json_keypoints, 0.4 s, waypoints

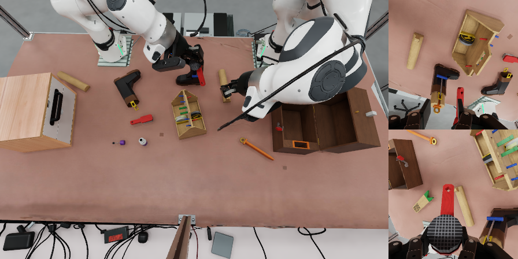R 357 33 370, -14 55 -82, -24 -83 -51, 48. L 482 151 402, -50 -32 -81, 52 -85 2, 42. Camera 836 32 936, -32 -1 -95, -2 100 0
{"right": {"points": [374.2, -32.9, 469.0, 365.4, 61.1, 387.5, 349.3, 4.9, 352.8]}, "left": {"points": [541.8, 189.2, 499.1, 498.4, 124.4, 402.7, 466.0, 177.6, 401.7]}}

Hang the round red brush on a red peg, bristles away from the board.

{"right": {"points": [377.2, 3.8, 465.2, 373.6, 64.5, 360.8, 375.7, 38.4, 349.4]}, "left": {"points": [541.8, 189.2, 499.1, 498.3, 124.6, 402.7, 466.1, 177.4, 401.7]}}
